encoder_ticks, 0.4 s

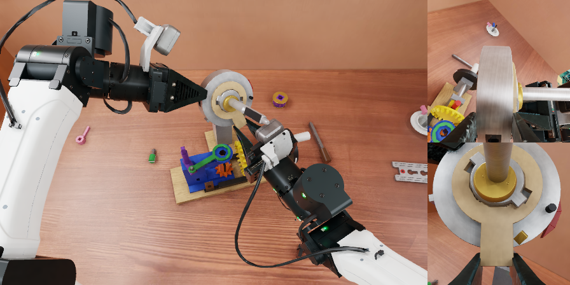R joints 34 80 33 51 -4 -7, 347 -4 291, 79 61 8, 60 -79 13, 21. L joints -5 100 107 -65 59 16, 374 79 368, 22 -88 -43, -72 -44 54, 26. Camera 54 8 754, 49 8 -87, 5 -100 -6
2435,2953,2426,2624,2002,1971,21,1993,3184,3268,1314,2721,2229,26

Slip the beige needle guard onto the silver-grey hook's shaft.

2381,2955,2421,2564,1822,1852,0,1985,3176,3275,1323,2771,2229,0
